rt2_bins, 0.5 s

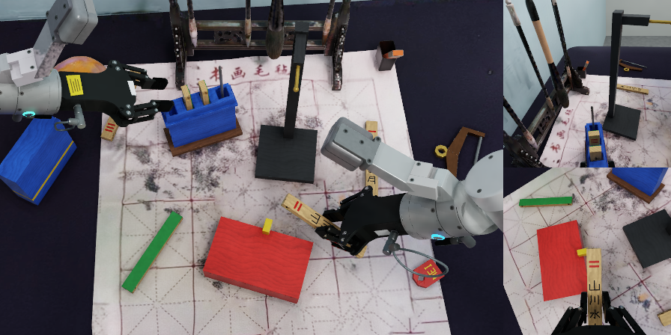R 399 -64 96, 21 56 -80, 86 -50 -12, 17. L 580 150 146, 21 -84 -50, -97 -24 -1, 27. Camera 164 52 808, 41 -3 -91, -6 -100 0

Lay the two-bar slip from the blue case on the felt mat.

0 128 116 103 88 139 93 255 128 127 128 128 128 128 157
